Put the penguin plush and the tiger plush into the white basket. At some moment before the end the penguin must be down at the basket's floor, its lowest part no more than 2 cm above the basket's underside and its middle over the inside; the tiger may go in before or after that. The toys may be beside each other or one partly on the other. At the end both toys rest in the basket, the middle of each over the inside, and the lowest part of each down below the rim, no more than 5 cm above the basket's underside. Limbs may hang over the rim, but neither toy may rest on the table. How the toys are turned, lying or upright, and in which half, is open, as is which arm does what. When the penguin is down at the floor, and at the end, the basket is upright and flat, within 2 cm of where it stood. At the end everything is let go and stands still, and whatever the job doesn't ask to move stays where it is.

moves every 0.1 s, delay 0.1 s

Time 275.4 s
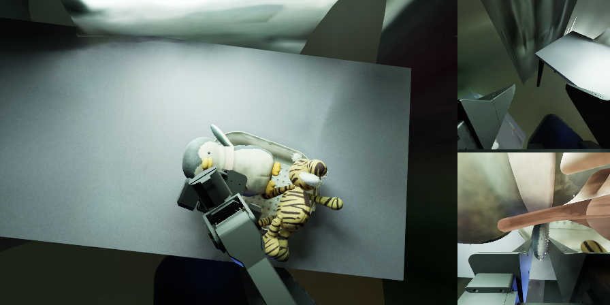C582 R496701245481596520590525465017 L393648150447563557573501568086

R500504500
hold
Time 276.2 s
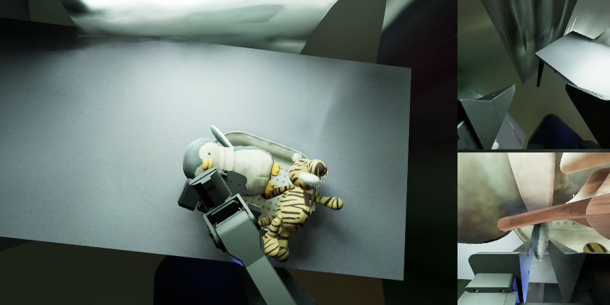C582 R496703245481596520590525465018 L393648150447563557573501568086

R501500500500500500524
R500501499
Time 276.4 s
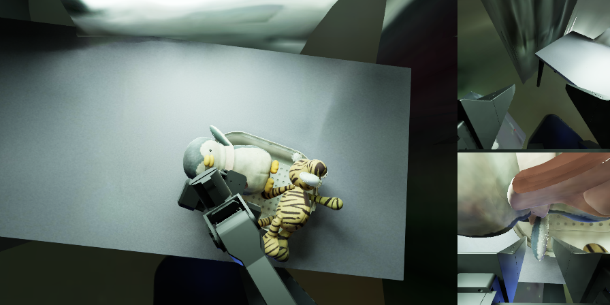C582 R496703245481596520590525466043 L393648150447563557573501568086

R502488498
R504475496
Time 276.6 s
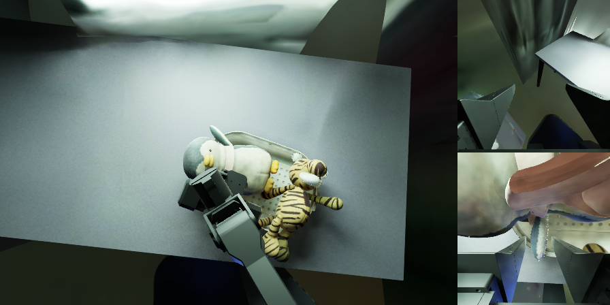C582 R496702245481596520590525466042 L393648150447563557573501568086

R505465494
R507464491
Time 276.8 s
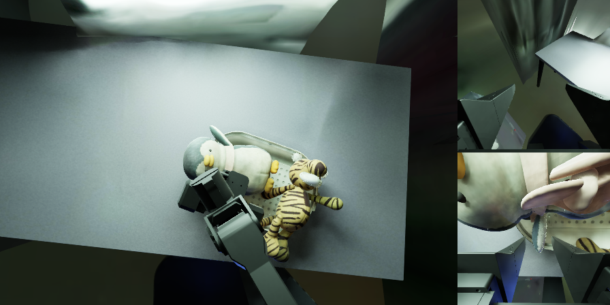C582 R497696244481596520590525465042 L393648150447563557573501568086

R512464483
R516467476
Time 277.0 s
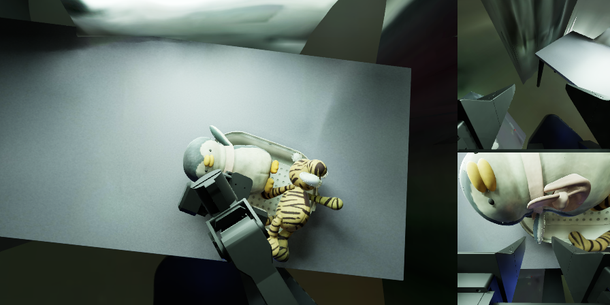C582 R498689242481596521590525465042 L393648150447563557573501568086

R519473470
R521477467
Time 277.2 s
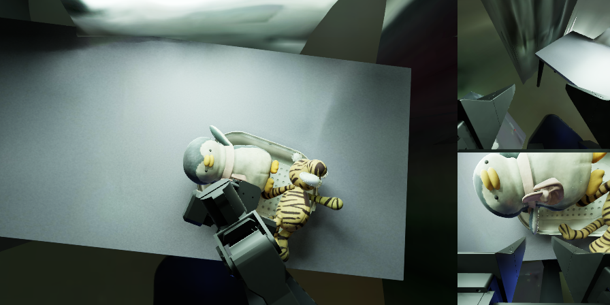C582 R502682237481596521590526465042 L393648150447563557573501568086

R517485472
R513490480
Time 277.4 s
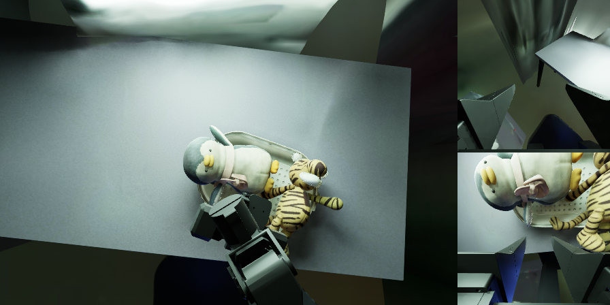C582 R506678231481596521590526465042 L393648150447563557573501568086

R506496490
R502499496
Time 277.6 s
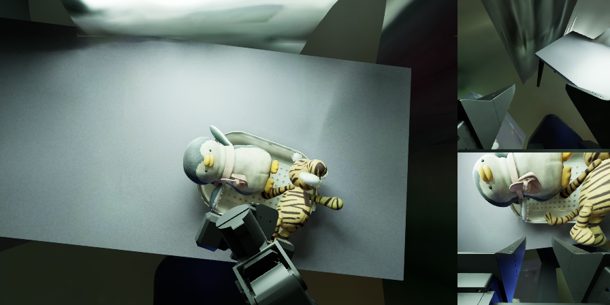C582 R508676228481596521590526465042 L393648150447563557573501568086

hold
hold
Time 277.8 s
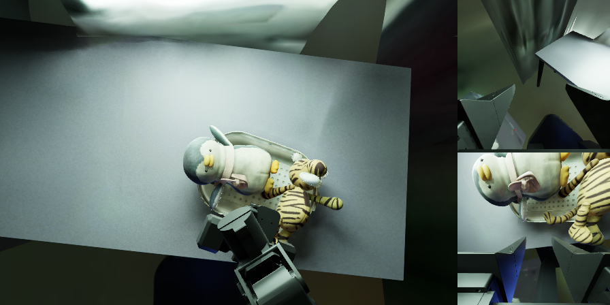C582 R508676227481596521590526465042 L393648150447563557573501568086

hold
hold
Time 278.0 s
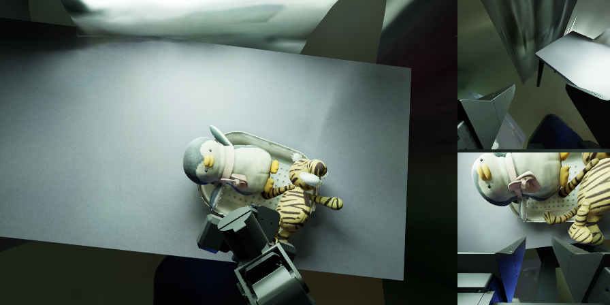C582 R508676227481596521590526465042 L393648150447563557573501568086

hold
hold
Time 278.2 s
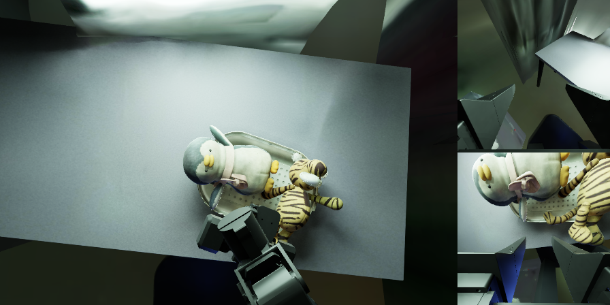C582 R508676227481596521590526465042 L393648150447563557573501568086

hold
hold
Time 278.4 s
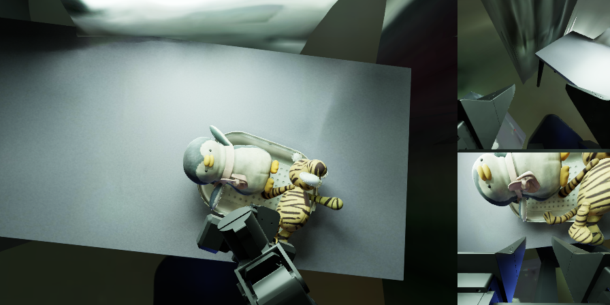C582 R508676227481596521590526465042 L393648150447563557573501568086

hold
hold
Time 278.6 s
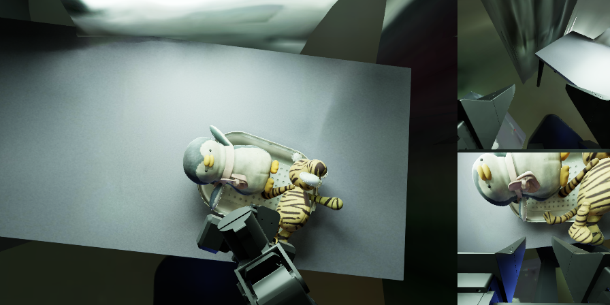C582 R508676227481596521590526465042 L393648150447563557573501568086

hold
hold
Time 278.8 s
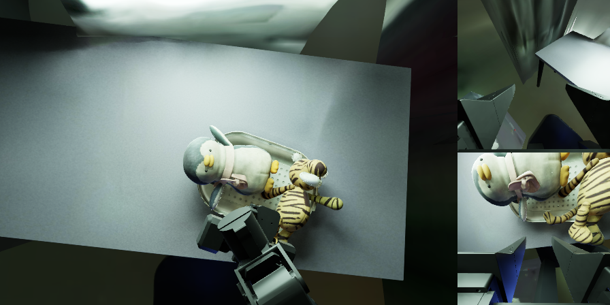C582 R508676227481596521590526465042 L393648150447563557573501568086

hold
hold
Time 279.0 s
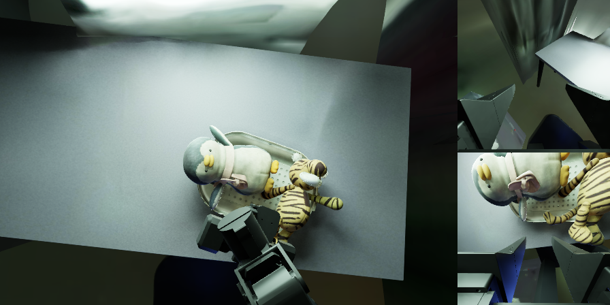C582 R508676227481596521590526465042 L393648150447563557573501568086

done
